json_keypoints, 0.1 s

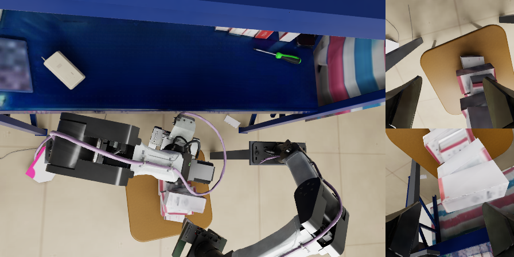R -232 -24 15, 10 14 -98, 44 88 17, 87. L 4 66 -8, 45 -12 -88, -25 -97 0, 87. Camera -28 197 849, 12 -23 -96, 1 -97 24
{"right": {"points": [-244.2, -41.4, 132.7, -256.2, -71.3, 5.3, -208.6, 22.8, 23.7]}, "left": {"points": [-50.1, 80.1, 98.2, -8.9, 14.0, -7.7, 17.4, 117.7, -8.1]}}

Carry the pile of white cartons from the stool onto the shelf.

{"right": {"points": [-275.0, -32.9, 99.2, -274.8, -61.7, -29.0, -243.6, 38.2, -6.7]}, "left": {"points": [-65.1, 67.0, 70.7, -22.4, 1.6, -34.9, 0.1, 106.2, -36.4]}}
